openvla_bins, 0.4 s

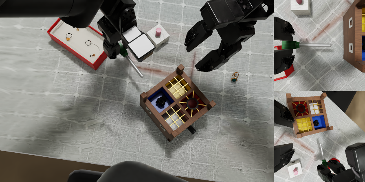R 145 -86 747, -46 42 78, -40 -88 24, 39. L -44 -121 851, 2 30 95, -80 57 -16, 20. Camera 867, 0 -26 -97

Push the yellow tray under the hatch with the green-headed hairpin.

146 160 123 128 151 207 123 128 128 128 128 128 128 0
